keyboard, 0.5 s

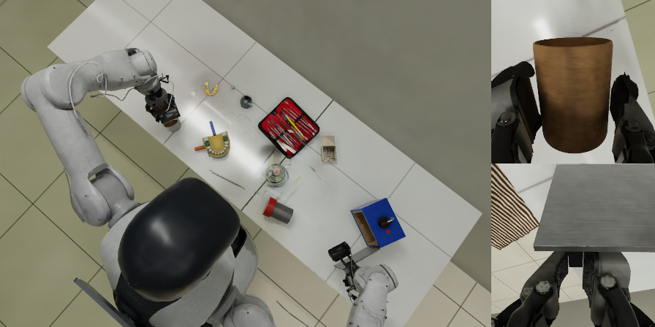R 373 1241 -158, 2 100 -3, 88 0 47, 12. L -294 1221 423, 17 93 -33, -88 0 -47, 59. Camera 1348, 0 98 19, 100 0 0

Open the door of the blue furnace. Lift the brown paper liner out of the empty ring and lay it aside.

R> a2 r10 z22 L> a71 f16 w48 e19 x12
